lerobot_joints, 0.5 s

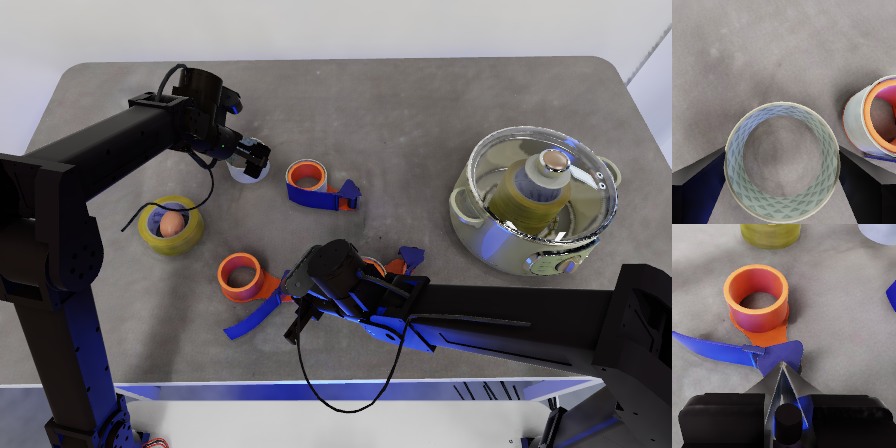R joints 58 99 49 8 1 0, 240 66 66, 40 62 -68, 84 -55 0, 0. L joints -9 120 93 -33 11 17, 504 181 73, 44 -27 -86, -50 -86 1, 79. Camera -8 -4 687, 51 1 -86, 2 -100 0
{"right_j1.pos": 58.2, "right_j2.pos": 99.1, "right_j3.pos": 49.3, "right_j4.pos": 7.6, "right_j5.pos": 1.4, "right_j6.pos": -0.4, "right_grip.pos": 0, "left_j1.pos": -9.5, "left_j2.pos": 120.0, "left_j3.pos": 93.5, "left_j4.pos": -32.7, "left_j5.pos": 10.7, "left_j6.pos": 16.7, "left_grip.pos": 87}

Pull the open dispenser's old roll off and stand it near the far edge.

{"right_j1.pos": 58.1, "right_j2.pos": 99.4, "right_j3.pos": 49.0, "right_j4.pos": 6.4, "right_j5.pos": 1.4, "right_j6.pos": -0.4, "right_grip.pos": 0, "left_j1.pos": -10.0, "left_j2.pos": 133.6, "left_j3.pos": 112.0, "left_j4.pos": -36.5, "left_j5.pos": 2.8, "left_j6.pos": 3.6, "left_grip.pos": 43}
